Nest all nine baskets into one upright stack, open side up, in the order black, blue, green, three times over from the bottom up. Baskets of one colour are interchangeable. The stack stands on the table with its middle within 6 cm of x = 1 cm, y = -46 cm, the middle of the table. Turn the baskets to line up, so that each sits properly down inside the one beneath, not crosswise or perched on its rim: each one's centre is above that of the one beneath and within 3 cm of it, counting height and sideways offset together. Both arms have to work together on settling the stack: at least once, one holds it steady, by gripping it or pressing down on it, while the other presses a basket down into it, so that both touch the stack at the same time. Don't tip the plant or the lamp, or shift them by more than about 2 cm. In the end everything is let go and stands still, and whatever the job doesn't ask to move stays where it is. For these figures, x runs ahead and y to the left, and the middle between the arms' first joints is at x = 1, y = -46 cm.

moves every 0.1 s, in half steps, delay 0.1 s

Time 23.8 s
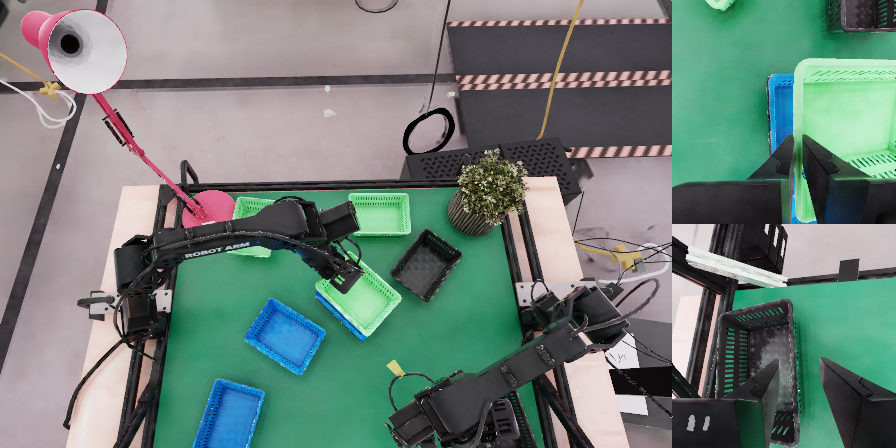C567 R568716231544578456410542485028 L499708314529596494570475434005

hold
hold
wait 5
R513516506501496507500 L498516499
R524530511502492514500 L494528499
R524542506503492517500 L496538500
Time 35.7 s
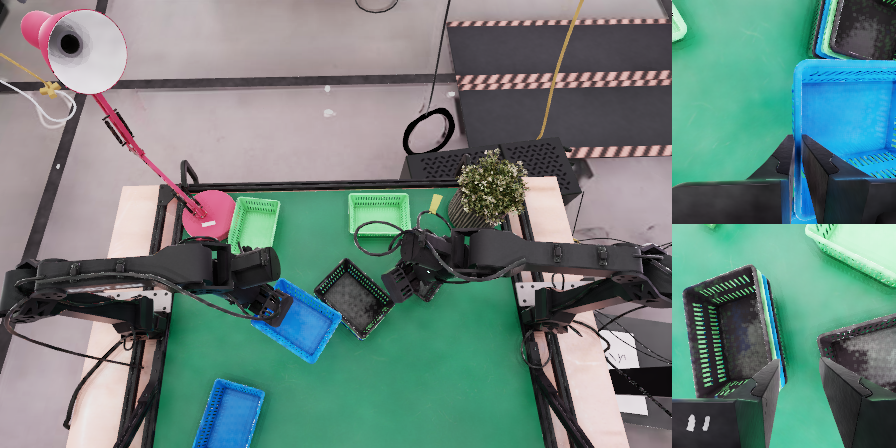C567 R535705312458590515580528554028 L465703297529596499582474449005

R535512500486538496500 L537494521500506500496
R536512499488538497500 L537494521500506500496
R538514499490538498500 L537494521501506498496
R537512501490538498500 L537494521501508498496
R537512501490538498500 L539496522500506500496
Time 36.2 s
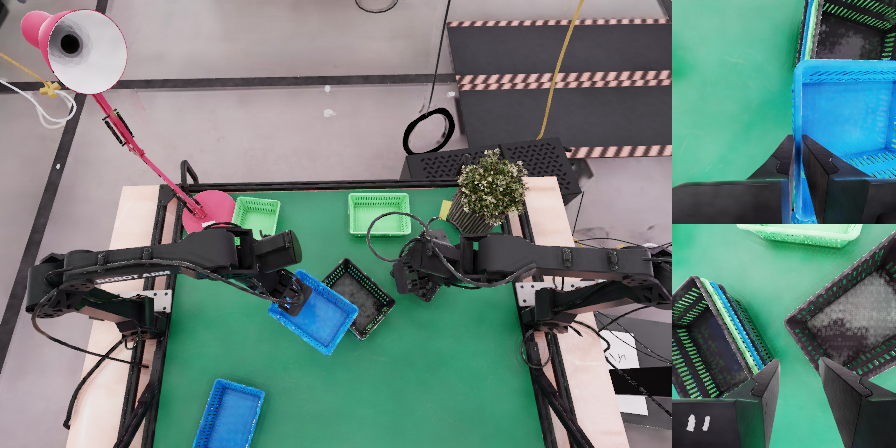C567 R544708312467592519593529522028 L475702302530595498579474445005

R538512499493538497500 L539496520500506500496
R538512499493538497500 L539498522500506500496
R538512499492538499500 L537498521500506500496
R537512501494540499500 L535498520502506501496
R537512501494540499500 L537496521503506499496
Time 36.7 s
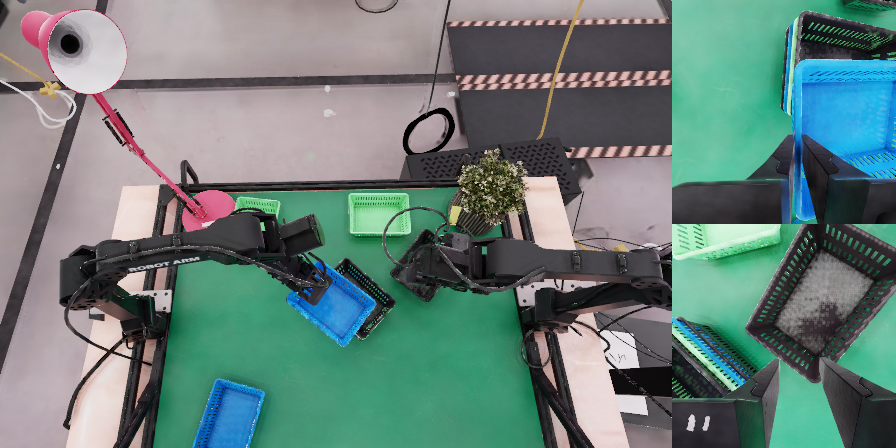C567 R554711311476594522595527488028 L484701307529596496576474441005

R538512499494540499500 L539496520501506498496
R536512499496536500500 L535498520500506500496
R524508500498524499500 L523498512
R517504501498522499500 L517500510500504500496
R517504501498522499500 L517500510
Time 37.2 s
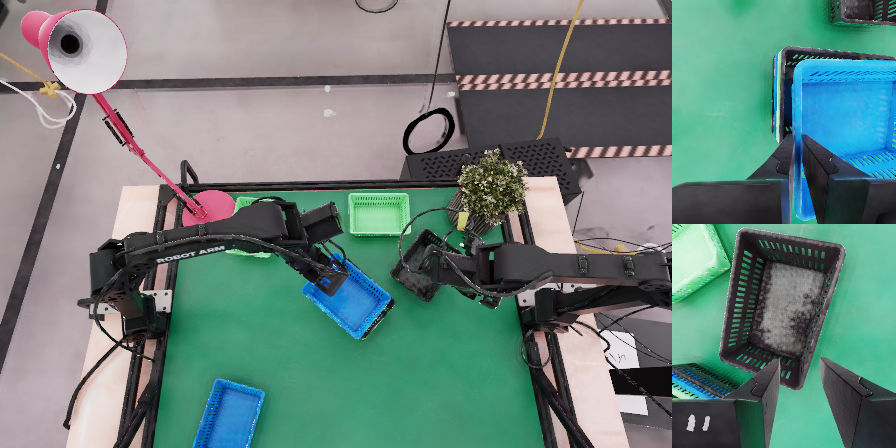C567 R561714311483595525588526461028 L492701311529596495574474437005

R520506500498524499500 L518500508500504500496
R513504499498514499500 L512498508
R509502500497512501500 L510498507
R509502500500514500500 L508500506500502500496
R511504500500514500500 L510500507
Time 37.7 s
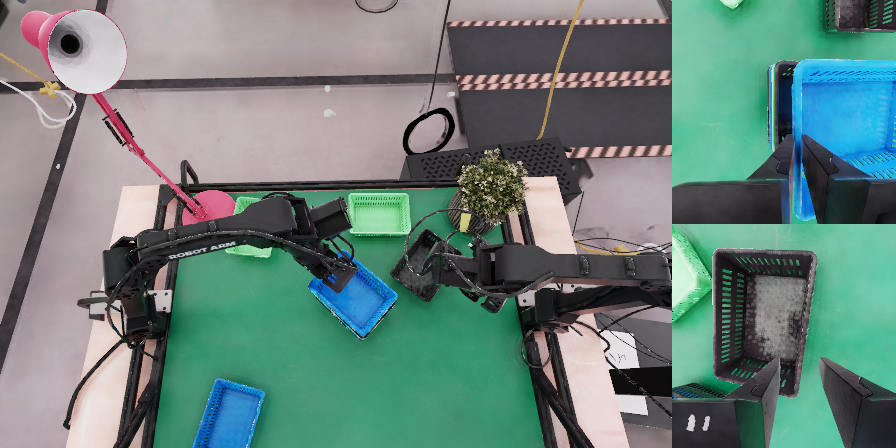C567 R564714311487596526581525447028 L495701313529596495572474436005

R511504500500514500500 L509498504
R506502501500508500500 L505498502
R505500498500508500500 L505500502500502500496
R507502499500510500500 L508500506
R506502501500508500500 L505500504
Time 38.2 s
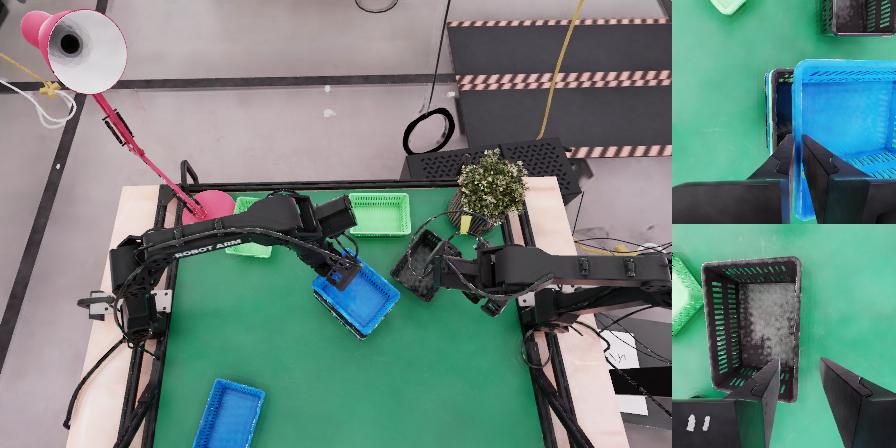C567 R566715311490596527576525440028 L497701314529596494572474435005

hold
hold
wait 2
L500514500
L499528497500502500496
L499536497
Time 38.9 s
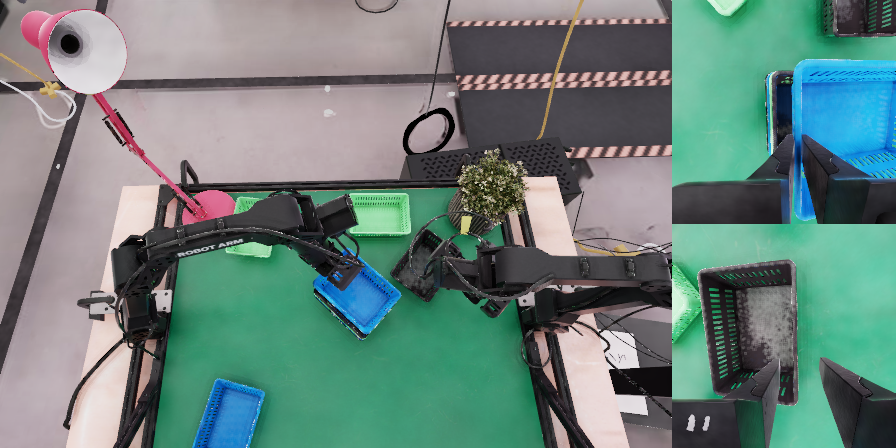C567 R566715311490596527574525437028 L497703314529596494571475435005

L501534498
L502532501502502501496
L502532501
L500528500
L500522500
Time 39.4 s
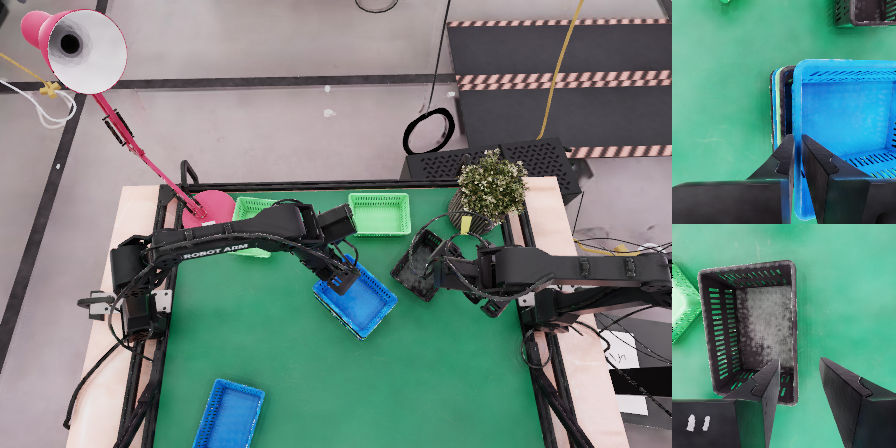C567 R566715311491596527574525437028 L497712314528596494570475434005

L502512501
L501508498
L498504499500500500515
L500502500500500500515
L501498498500500500516
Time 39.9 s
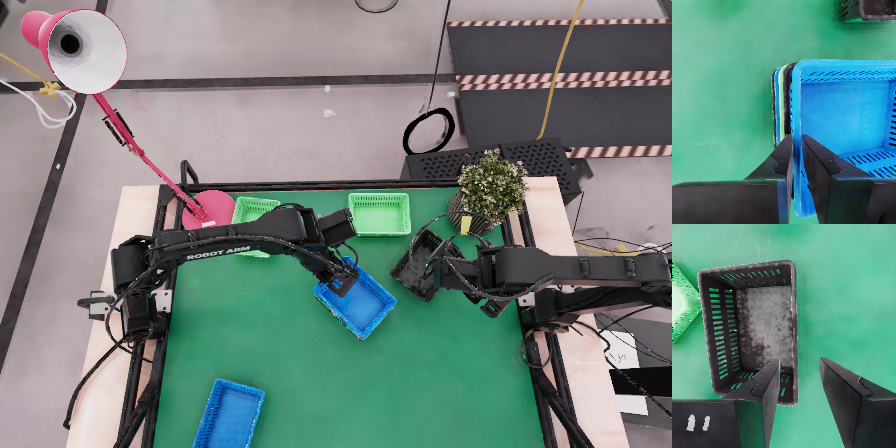C567 R566715311491596527574525437028 L497714314528596494570475433012

L500496500500500500507
L497492501500500500508
L497486503502500501506
L482456512
L469430521
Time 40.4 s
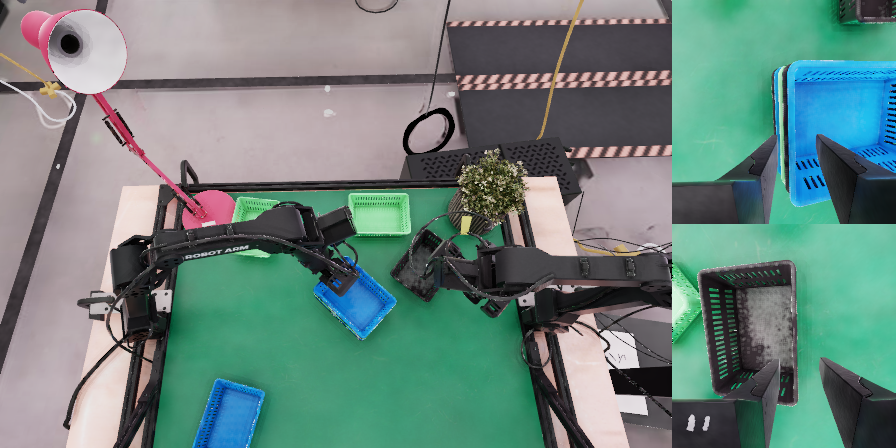C567 R566715311491596527574525437028 L497712314528596494570475433027

L454430534
L449442541
L469470525
L490488508
hold
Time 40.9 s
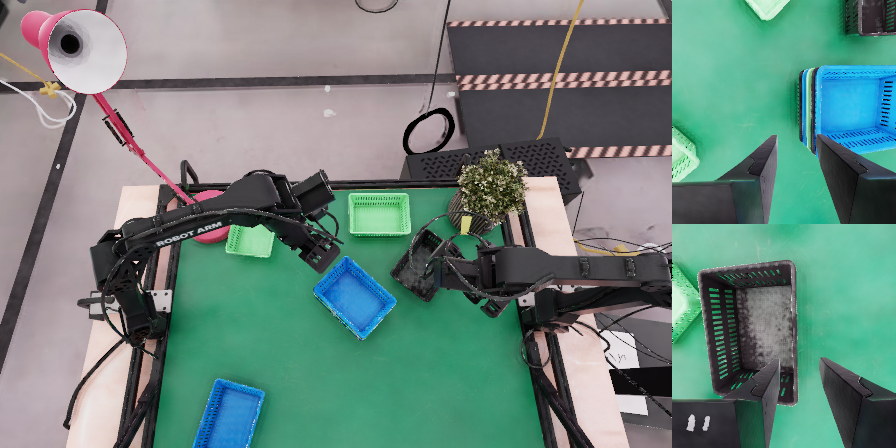C567 R566715311491596527574525437028 L488699322528596495570476433028

hold
hold
L492506507504494502500
L484510517506488505500
L474518528510480511500
L468520532511474514500
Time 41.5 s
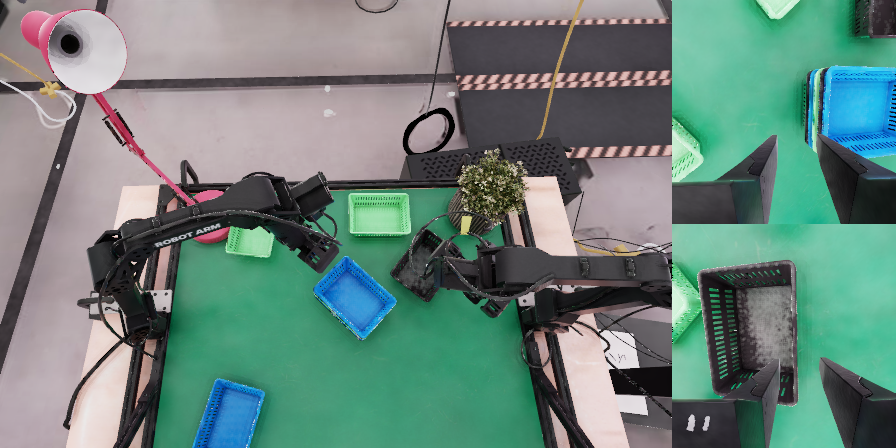C567 R566715311491596527574525437028 L486700324526597499574479436028

L465524535513474515500
L465524535512474516500
L465522535513474515500
L465522535513474515500
L462524536512474516500
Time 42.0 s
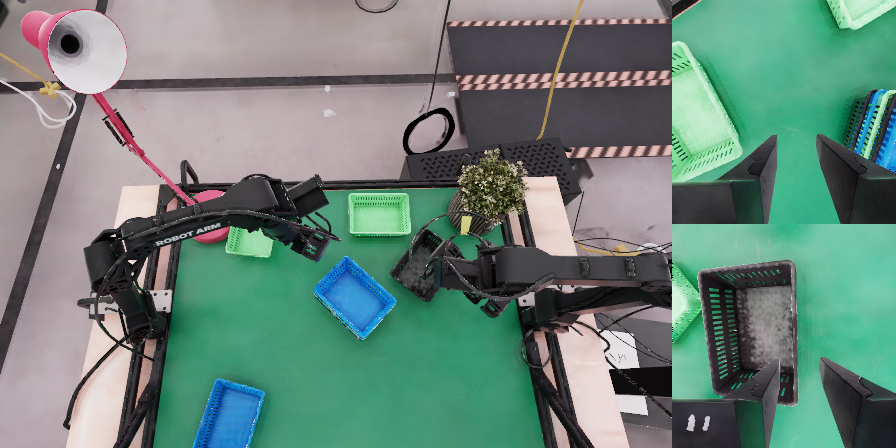C567 R566715311491596527574525437028 L477706332511598514588496453028

L464522536512474516500
L465524535512474516500
L468522532511476514500
L478514521507484510500
L482510516505488509500
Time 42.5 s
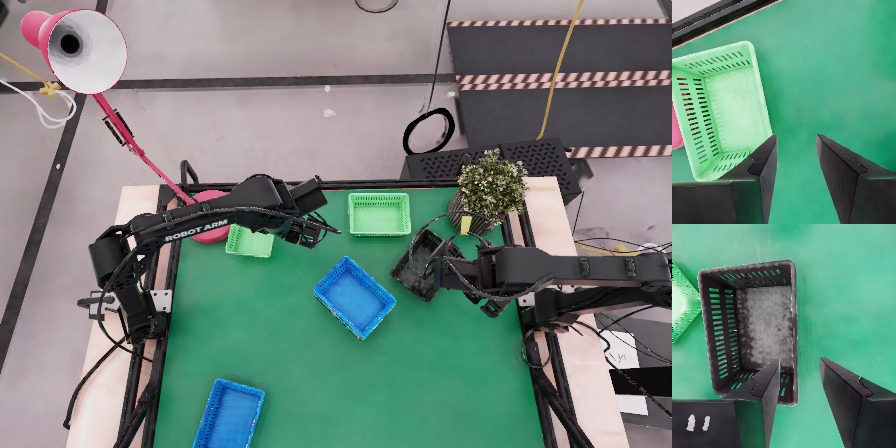C567 R566715311491596527574525437028 L468711340495597525595512473028

L482512516507488510500
L484510517508486510500
L489508510506490507500
L491506509505494504500
L491506509504494506500
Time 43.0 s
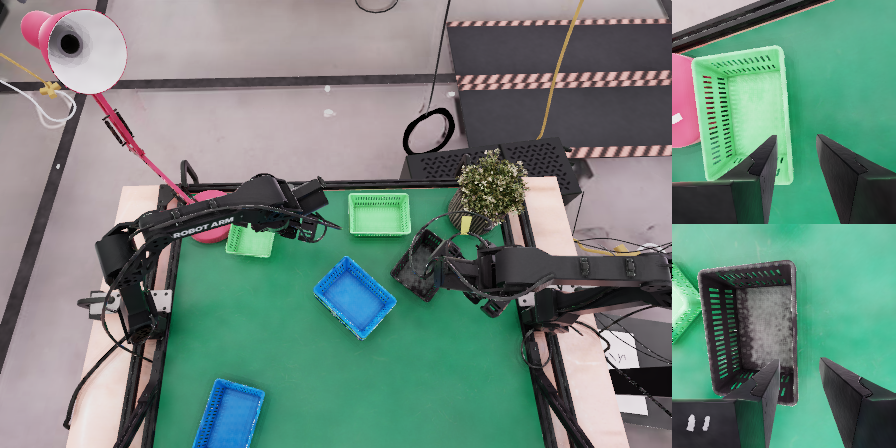C567 R566715311491596527574525437028 L465713343485595529596520483028

L492504507504494506500
L493504506502494505500
L494504504503496503500
L495504506503494503500
L493504506505494504500
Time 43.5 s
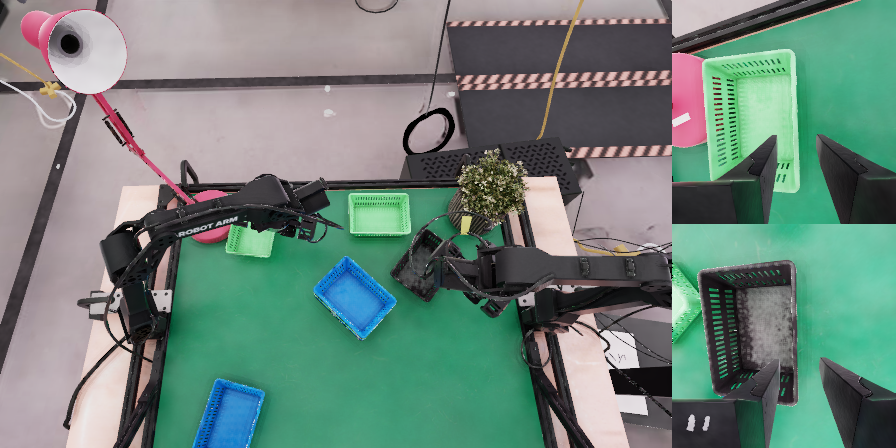C567 R566715311491596527574525437028 L463714345480593531596525487028

L496502505
hold
hold
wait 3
L502518501
L504536502
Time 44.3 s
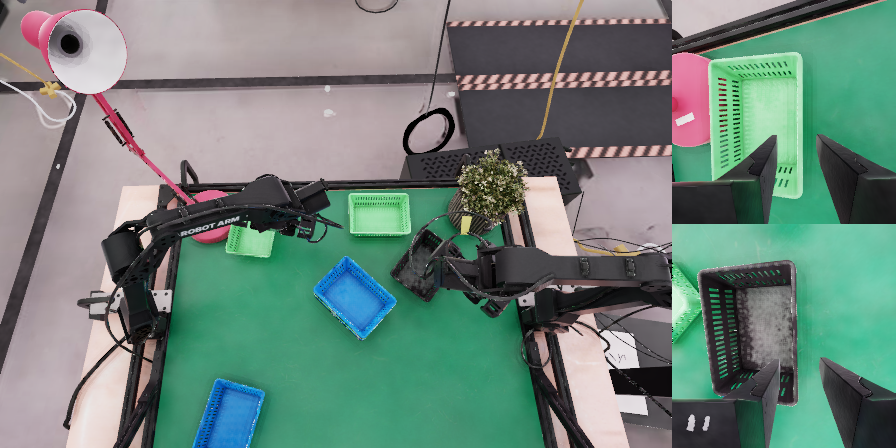C567 R566715311491596527574525437028 L462715346478592532596526490028

L498544504499500502500
L496544505
L492540507
L492534507
L493526506499502502495
